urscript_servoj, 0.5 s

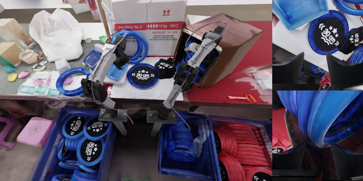R joints -38 112 128 -78 -5 -103, 351 -490 273, 43 -23 -87, 81 -34 48, 65. L joints -17 79 89 -72 -13 -60, 292 107 247, 50 8 -86, 64 -71 30, 57. Camera -299 -40 866, 52 6 -85, 5 -100 -4
servoj([-0.6640, 1.9468, 2.2326, -1.3537, -0.0803, -1.8031]) # right
rq_move(64) # right
servoj([-0.3040, 1.3874, 1.5568, -1.2528, -0.2290, -1.0482]) # left
rq_move(88) # left

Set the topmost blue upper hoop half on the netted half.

servoj([-0.6531, 1.9227, 2.1389, -1.2878, -0.0716, -1.7962]) # right
rq_move(67) # right
servoj([-0.3040, 1.3873, 1.5568, -1.2528, -0.2281, -1.0482]) # left
rq_move(90) # left
